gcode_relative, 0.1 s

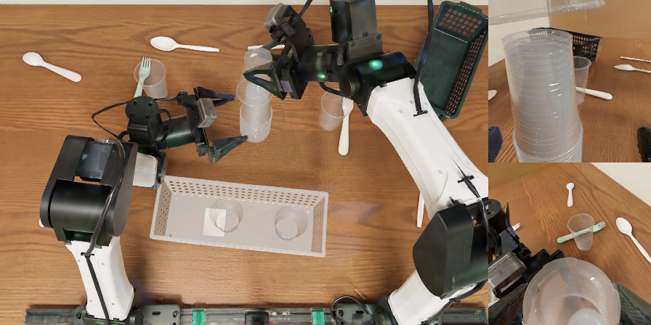R 424 7 272, 27 85 -46, 91 -38 -18, 54. L 388 45 131, 28 -96 -6, -96 -28 -1, 90. Camera 25 35 904, 33 -1 -94, 0 -100 1

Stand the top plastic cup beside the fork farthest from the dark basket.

T1 G91 G1 X-0.1 Y0.1 Z1.9 A0.6 B1.9 C-0.7 S53.6
T2 G91 G1 X-1.7 Y0.5 Z9.4 A-0.8 B-0.9 C1.0 S91.0
